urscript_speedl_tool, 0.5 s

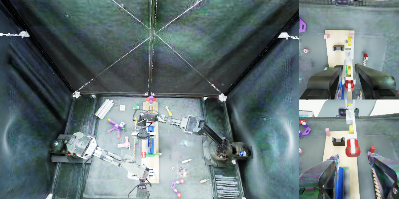R -12 1070 195, 2 48 -88, -100 1 -1, 48. L -13 1031 56, 2 100 1, -100 2 -1, 21. Camera 1216, 2 89 45, 100 -2 0

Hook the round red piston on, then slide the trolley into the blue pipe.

speedl(in_tool([-0.001, -0.001, 0.000, 0.00, 0.00, 0.00]), a=5) # right
rq_move(51) # right
speedl(in_tool([0.000, 0.000, 0.000, 0.00, 0.00, 0.00]), a=5) # left
rq_move(255) # left
